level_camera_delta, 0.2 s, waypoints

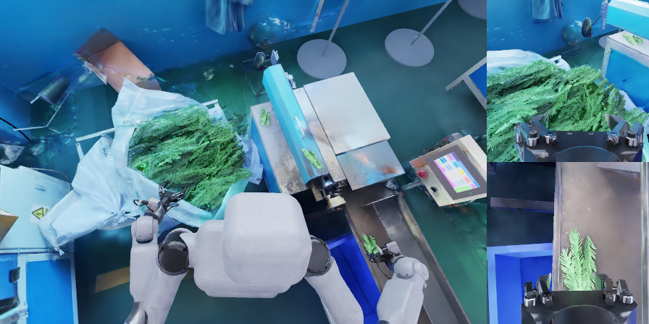R 662 1234 -41, 8 98 20, 93 -15 34, 64. L -310 1132 277, 23 60 77, 96 1 -29, 88. Camera 1898, 1 95 33, 100 -1 0

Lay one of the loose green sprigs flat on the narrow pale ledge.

R511520509499500500499
